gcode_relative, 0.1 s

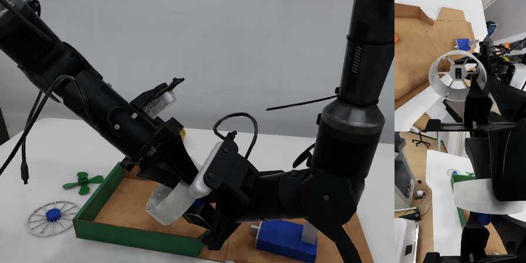R 224 10 101, 35 78 -52, 93 -24 26, 34. L 203 20 169, 5 -73 -68, -36 -65 67, 28. Camera -167 -73 435, 88 18 -45, 20 -98 0

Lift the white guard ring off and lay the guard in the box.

T1 G91 G1 X0.0 Y0.0 Z0.0 A0.0 B0.0 C0.0 S0.0
T2 G91 G1 X0.0 Y0.0 Z0.0 A0.0 B0.0 C0.0 S27.7
